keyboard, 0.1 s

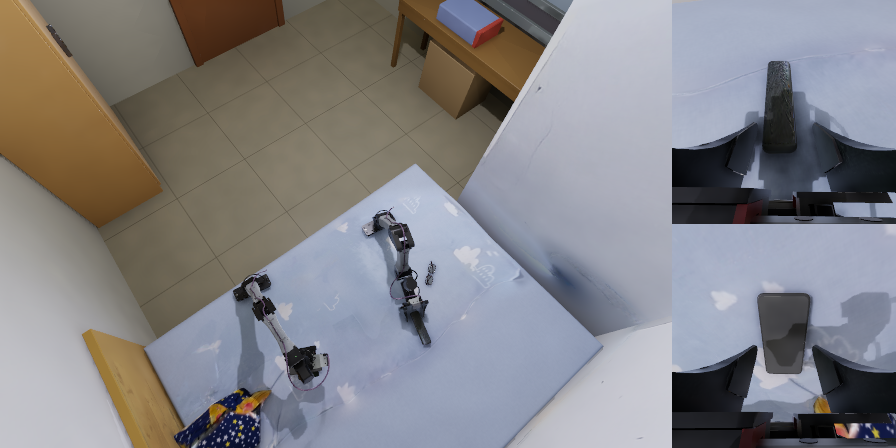R -145 1990 196, 37 93 6, 14 1 -99, 87. L 414 2016 429, 28 24 -93, -96 -1 -29, 86. Camera 2039, 0 90 43, 100 0 0

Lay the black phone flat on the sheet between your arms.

L> r12 w3
